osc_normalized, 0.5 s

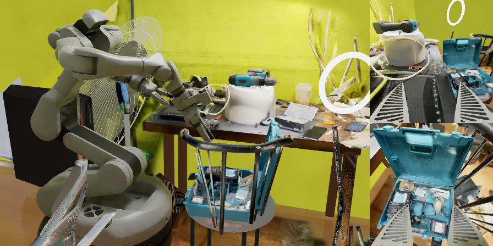R 592 -114 284, 50 16 -85, 31 -95 0, 95. L 274 266 313, 92 2 -40, 2 -100 1, 119. Camera 1015 -1608 932, -32 88 -34, 94 34 0

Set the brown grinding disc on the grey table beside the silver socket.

[0.002, -0.001, 0.001, 0.000, 0.000, 0.000, -0.60, 0.085, -0.131, 0.034, -0.150, -0.043, -0.153, -0.98]
